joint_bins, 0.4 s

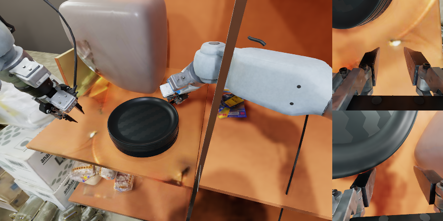R joints -84 -73 53 81 67 -7 -42, 656 -152 105, 65 14 -75, 73 16 67, 52. L joints 96 72 -58 -49 -72 -40 88, 600 178 147, 24 -28 -93, -60 71 -37, 32. Camera 115 66 519, 71 -27 -64, -36 -93 0

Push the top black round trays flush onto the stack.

147 147 126 132 115 134 109 134 128 128 128 128 128 128 128 80
